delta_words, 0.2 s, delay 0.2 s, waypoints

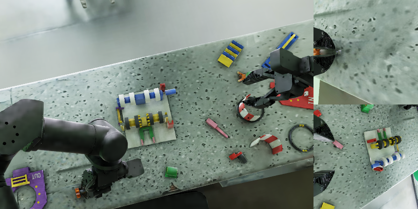R 267 805 304, -57 82 6, 9 0 100, 55. L -231 997 36, -43 89 -15, 33 0 -94, 9. Camera 1018, 0 95 31, 100 0 0

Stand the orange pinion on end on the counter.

R right 0 tipright 1 open 1 L up 25 tipaway 0 close 9
